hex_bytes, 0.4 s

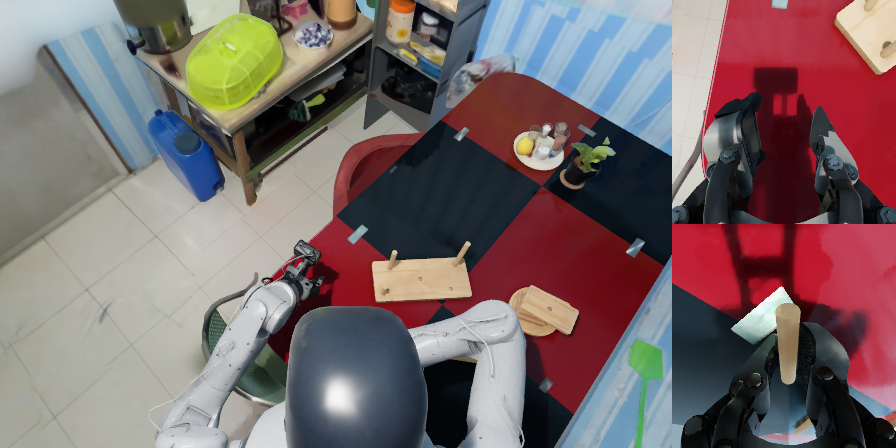R 98 1280 197, 13 99 0, -4 0 100, 14. L -51 1125 453, 41 68 61, 83 1 -56, 36. Camera 1300, 1 88 48, 100 -1 0

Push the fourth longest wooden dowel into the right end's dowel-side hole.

55FA8F68B806B0CAECFFF800800800800800800B3D
